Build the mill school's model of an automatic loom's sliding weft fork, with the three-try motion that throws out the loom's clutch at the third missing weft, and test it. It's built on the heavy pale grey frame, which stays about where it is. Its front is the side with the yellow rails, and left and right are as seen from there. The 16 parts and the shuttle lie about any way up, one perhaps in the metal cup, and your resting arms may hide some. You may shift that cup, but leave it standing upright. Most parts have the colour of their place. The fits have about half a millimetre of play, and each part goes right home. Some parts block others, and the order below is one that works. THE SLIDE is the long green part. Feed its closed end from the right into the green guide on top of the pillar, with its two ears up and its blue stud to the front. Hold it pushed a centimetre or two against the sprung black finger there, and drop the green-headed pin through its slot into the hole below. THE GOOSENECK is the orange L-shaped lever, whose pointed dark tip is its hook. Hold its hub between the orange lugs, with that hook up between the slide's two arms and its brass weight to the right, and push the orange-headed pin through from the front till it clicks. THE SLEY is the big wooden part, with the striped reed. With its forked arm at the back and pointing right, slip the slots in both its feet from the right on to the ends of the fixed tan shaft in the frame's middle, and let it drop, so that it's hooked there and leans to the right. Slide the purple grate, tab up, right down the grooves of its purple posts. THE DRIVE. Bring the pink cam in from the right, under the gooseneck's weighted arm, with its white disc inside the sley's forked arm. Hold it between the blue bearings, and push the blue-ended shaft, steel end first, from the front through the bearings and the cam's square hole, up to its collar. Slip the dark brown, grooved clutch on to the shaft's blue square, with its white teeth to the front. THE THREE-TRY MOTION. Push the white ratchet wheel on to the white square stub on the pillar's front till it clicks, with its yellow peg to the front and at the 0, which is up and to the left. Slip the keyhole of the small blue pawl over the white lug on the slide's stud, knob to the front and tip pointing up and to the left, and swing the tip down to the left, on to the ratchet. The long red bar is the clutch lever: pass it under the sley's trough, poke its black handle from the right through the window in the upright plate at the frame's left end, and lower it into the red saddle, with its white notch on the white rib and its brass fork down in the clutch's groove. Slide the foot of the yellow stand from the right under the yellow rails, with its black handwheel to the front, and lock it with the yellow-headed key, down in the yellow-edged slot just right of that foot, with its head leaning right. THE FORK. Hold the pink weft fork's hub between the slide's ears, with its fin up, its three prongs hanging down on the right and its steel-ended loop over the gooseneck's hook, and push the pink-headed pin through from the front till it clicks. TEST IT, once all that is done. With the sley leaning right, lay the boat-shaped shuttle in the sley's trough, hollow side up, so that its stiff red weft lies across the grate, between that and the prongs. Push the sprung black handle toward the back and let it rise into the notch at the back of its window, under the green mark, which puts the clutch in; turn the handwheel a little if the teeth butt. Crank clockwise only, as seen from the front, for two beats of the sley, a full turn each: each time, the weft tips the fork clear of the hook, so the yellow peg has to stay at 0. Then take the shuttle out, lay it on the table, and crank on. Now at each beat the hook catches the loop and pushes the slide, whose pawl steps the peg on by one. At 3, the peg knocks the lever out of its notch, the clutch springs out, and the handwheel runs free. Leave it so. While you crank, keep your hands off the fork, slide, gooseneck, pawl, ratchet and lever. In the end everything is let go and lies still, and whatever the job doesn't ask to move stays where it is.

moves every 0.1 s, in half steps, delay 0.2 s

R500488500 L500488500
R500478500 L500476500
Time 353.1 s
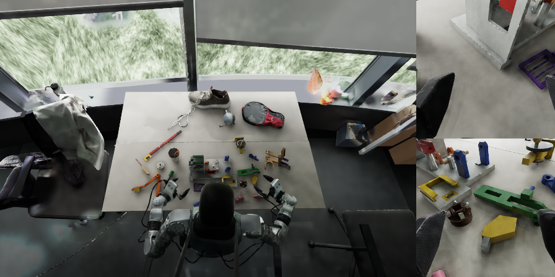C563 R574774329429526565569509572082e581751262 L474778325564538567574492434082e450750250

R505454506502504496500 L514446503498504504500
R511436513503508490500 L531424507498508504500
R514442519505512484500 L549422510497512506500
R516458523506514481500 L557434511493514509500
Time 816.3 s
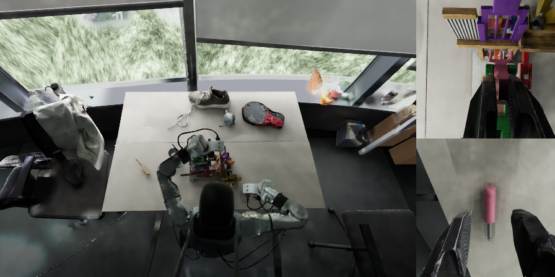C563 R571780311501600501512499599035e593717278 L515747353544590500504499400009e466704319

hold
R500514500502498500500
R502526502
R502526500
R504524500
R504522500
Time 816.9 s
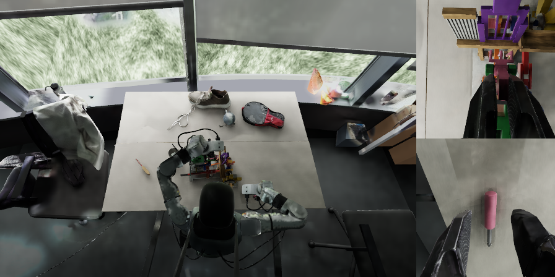C563 R571783311500600502510498599035e593718278 L515747353544590500504499400009e466704319

R504522500
R504520498
R504516496
R504516498
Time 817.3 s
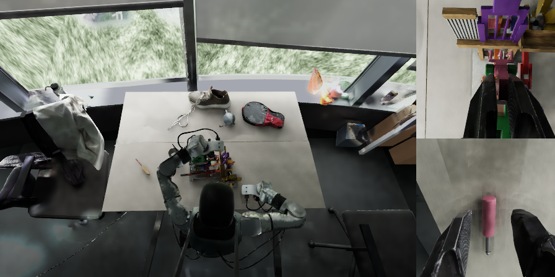C563 R571786312500600502510498599035e593720279 L515747353544590500504499400009e466704319

R502518498
R502516498
R504510498
R504504498
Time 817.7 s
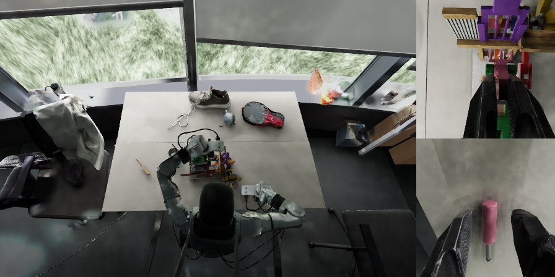C563 R571788312500600502510498599035e593722279 L515747353544590500504499400009e466704319

R502504498
R500504496
R502504496
hold
hold
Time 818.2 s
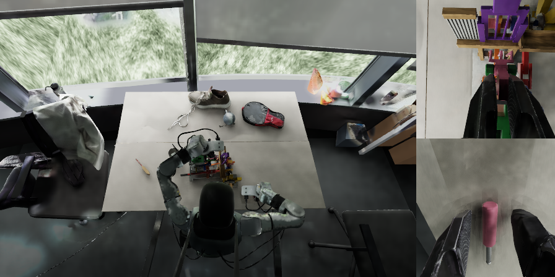C563 R571789311501600502511498599035e593722279 L515747353544590500504499400009e466704319

hold
hold
R500500500500500500465
R500500500500500500465
R500500500500500500480
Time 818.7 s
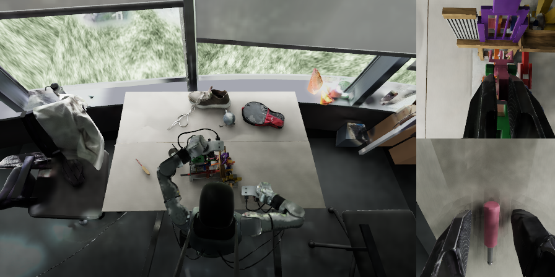C563 R571789311501600502511498599028e593722279 L515747353544590500504499400009e466704319

R500500500500500500489
R500500500500500500490
R500500500502500500490
hold
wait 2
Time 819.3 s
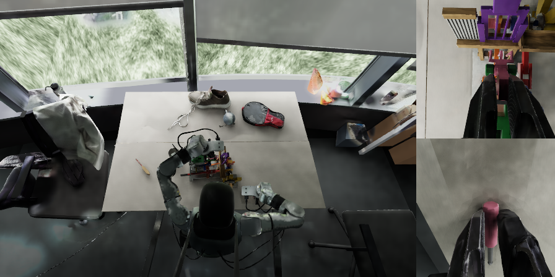C563 R571789311501600502511497599012e593722279 L515747353544590500504499400009e466704319

hold
R498486500
R498472498
R482446504507486507490
R465428511515474513490
